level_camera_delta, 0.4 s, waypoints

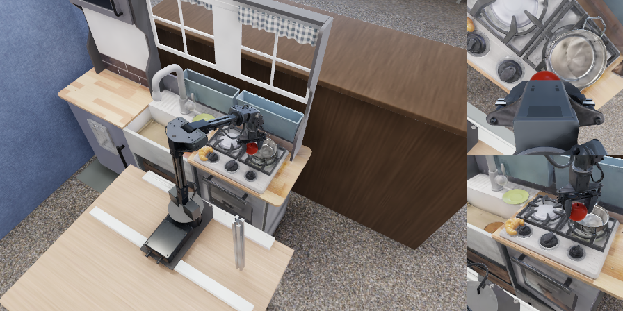R 57 858 713, 2 100 2, 98 -2 20, 43. Camera 958, 0 79 62, 100 0 0

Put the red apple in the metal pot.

R545532540499493501457
